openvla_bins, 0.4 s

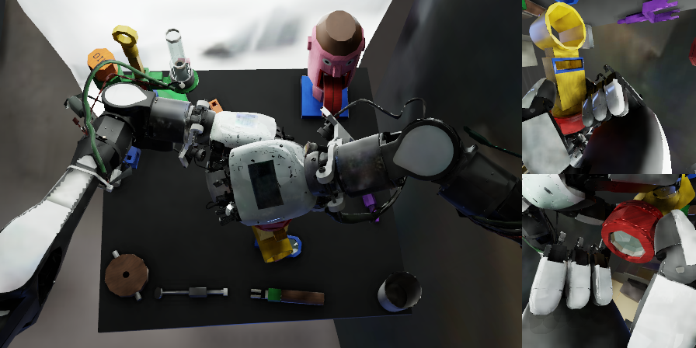R 12 33 699, -3 60 80, 99 -7 9, 61, tips 40 109 64, 43 22 71, 24 70 -1, 38 69 -17, 50 68 -32. L 9 50 754, 32 94 -6, 95 -32 3, 40, tips 22 -100 77, 22 -32 79, 20 -72 15, 37 -71 4, 53 -69 -8. Camera 854, 0 -37 -93

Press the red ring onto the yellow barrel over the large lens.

129 128 129 128 130 128 207 127 131 128 128 126 128 128 128 128 128 128 128 128 128 128 128 128 128 128 128 128 0 128 128 128 128 128 128 128 128 128 128 128 128 128 128 128
